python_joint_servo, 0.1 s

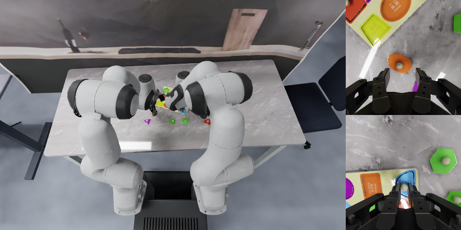R joints 11 19 4 -138 -3 157 87, 473 -84 29, 0 0 -100, -91 40 0, 12. L joints -15 13 2 -145 0 158 4, 449 113 40, 0 0 -100, -89 -46 0, 45. Camera -198 -43 1121, 49 2 -87, -1 -100 -2
right.servo_j([0.195, 0.329, 0.076, -2.417, -0.053, 2.744, 1.522])
right.gripper.move(0.012)
left.servo_j([-0.270, 0.234, 0.027, -2.527, -0.003, 2.765, 0.070])
left.gripper.move(0.045)

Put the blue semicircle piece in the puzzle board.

right.servo_j([0.195, 0.335, 0.076, -2.416, -0.054, 2.747, 1.522])
right.gripper.move(0.000)
left.servo_j([-0.272, 0.303, 0.022, -2.481, -0.016, 2.785, 0.056])
